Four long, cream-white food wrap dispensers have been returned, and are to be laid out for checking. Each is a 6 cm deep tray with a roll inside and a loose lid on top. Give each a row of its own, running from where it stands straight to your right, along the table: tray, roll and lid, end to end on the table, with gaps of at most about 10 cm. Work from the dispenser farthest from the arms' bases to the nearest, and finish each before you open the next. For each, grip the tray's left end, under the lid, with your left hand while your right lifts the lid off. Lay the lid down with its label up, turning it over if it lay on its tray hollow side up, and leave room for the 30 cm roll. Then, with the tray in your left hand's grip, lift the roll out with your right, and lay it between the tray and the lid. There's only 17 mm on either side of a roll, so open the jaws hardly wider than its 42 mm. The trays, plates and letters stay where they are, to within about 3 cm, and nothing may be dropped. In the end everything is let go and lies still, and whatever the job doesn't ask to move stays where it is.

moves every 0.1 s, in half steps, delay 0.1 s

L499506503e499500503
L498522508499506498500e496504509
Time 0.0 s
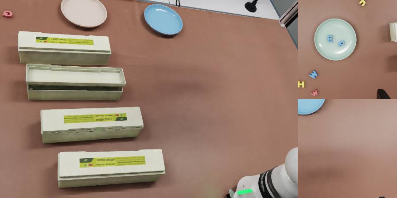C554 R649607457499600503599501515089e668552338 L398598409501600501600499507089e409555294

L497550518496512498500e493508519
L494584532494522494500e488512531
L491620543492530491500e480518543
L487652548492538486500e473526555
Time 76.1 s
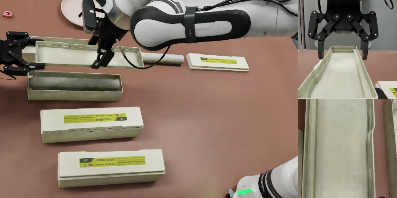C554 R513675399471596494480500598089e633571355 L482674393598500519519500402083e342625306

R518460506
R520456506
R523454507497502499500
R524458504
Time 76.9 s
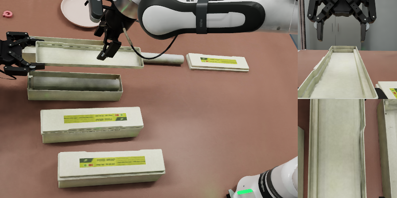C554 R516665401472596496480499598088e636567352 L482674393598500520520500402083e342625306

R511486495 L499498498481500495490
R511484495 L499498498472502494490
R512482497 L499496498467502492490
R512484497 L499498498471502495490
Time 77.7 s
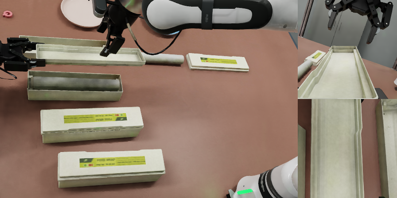C554 R517661401472596496480499598088e638566351 L482673393598498521517452414083e345618308

R506500494495500503500 L495506503351506472490
R507502496 L495508503347506473490
R506502499 L495508503346504471490
R505502497 L495508503344504472490
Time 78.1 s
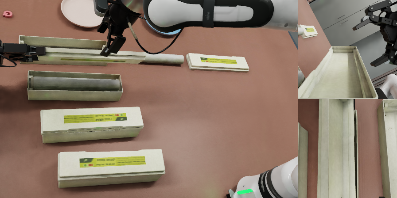C554 R517661401471596494480500598088e638566351 L482673393598498520506407464083e349609310

L495506503343502470490
L492506503342502469490
L492506503343502468490
L492506503344502469490
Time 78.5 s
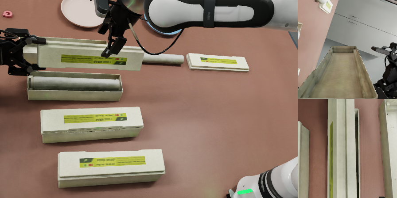C554 R518661400471596493480501598088e639566351 L483673393598499520491410542083e354600313

L493506504352502470490
L493504504360500472490
R498502504 L493504504381500475490
R498502504 L492504503402500478490
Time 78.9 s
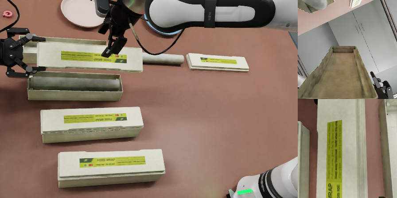C554 R518660400471596493480501598088e639565351 L483673393598500520482465592083e358595314

R498502504 L492504503437500485490
L492504503463500490490
L493504504481500495490
L493504504488500496490
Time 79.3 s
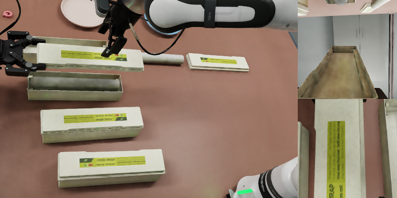C554 R518660400471596494480501598088e639565351 L483673393598500520480496598083e360593314

L493504504491500496490
L493504504492500495490
L493504504495500496490
L497502502
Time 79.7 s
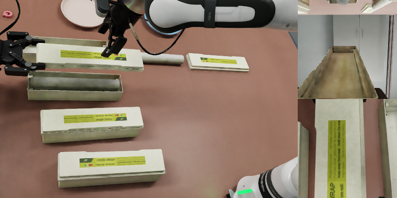C554 R518661401471596494480501598088e639565351 L482673393598500520480499598083e360593315

hold
hold
hold
hold
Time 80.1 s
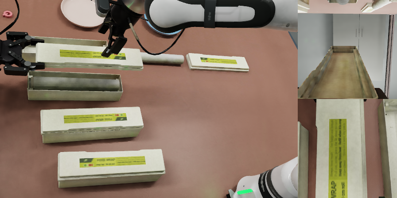C554 R518661401471596494480501598088e639565351 L482673393598499520480501598083e360593315

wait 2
R492514498
R489526497
R481544495
R476556496
R477548498
R479546501503502501500
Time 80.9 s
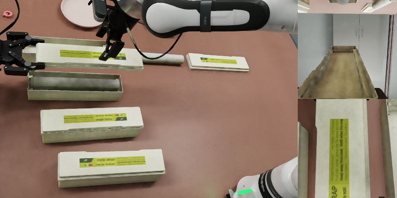C554 R517665400471595493480501598088e638567352 L482673393598499520480501598083e360593315

R482538504
R484530505
R489522505
R493514507
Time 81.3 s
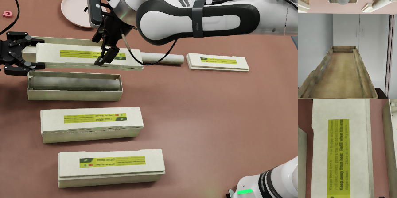C554 R514671399469595493480501598088e636569353 L482673393598499520480501598083e360593315

R494510509505502497500
R495508508505502497500
R495508508
R495510508
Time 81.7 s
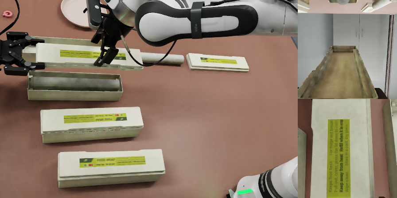C554 R514671399470595493480501598088e635569353 L482673393598499520480501598083e360593315

R494510506
R493508504
R493504504
R493502504
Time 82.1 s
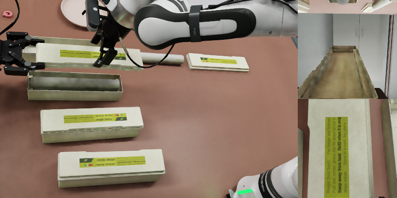C554 R514673399471595495481499598088e635570354 L482673393598499520480501598083e360593315

R495500503
R497500502
hold
hold
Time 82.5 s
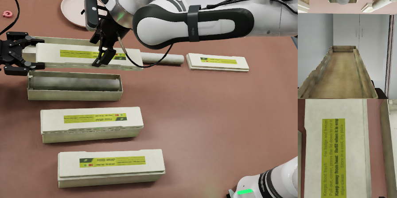C554 R513673400470595495481499598088e634570354 L482673393598499520480501598083e360593315

R499502498
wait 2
R499502498
hold
R500502500
R500504500
hold
R499506498
R497510499
R496512500
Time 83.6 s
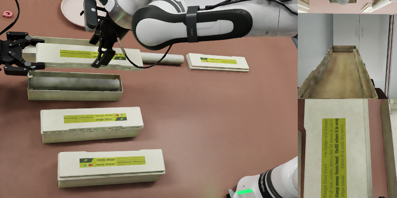C554 R513674400471595495481500598088e634571355 L482673393598499520480501598083e360593315

R494514499
R494510501
R496506500
R496502500
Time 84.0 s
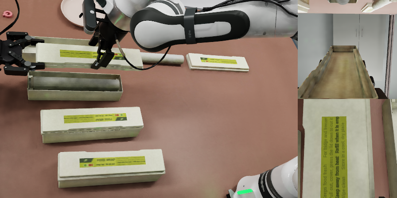C554 R513676399471596495481500598088e633572355 L482673393598499520480501598083e360593315

hold
hold
hold
hold
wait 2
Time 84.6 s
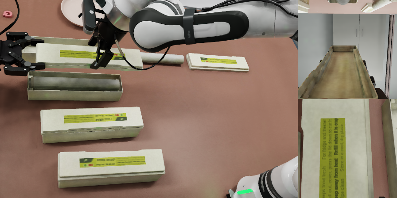C554 R512676400470595495481500598088e633572355 L482673393598499520480500598083e360593315

hold
R502502499500500500460
R502502499500500500460
R502502499500500500460
R502502499500500500460
